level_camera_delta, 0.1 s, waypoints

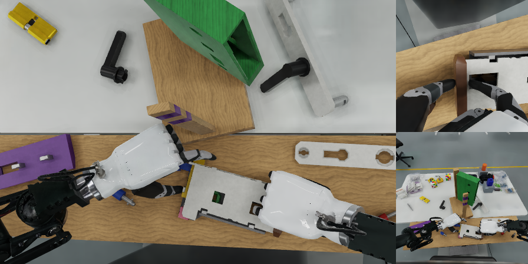R -38 825 -68, -20 98 -9, -95 -17 28, 17, tips -3 117 203, -4 155 208, -13 120 143, -34 125 144, -52 130 146. L -179 819 2, 61 78 -14, 70 -44 57, 84, tips 10 83 207, 12 186 215, 20 119 144, 41 125 145, 59 131 146. Camera 859, -21 97 8, 98 21 0

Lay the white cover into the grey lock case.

R501501497502500500483t500500500i500500500 L500500500499500499505t500501500i500499500m500500500
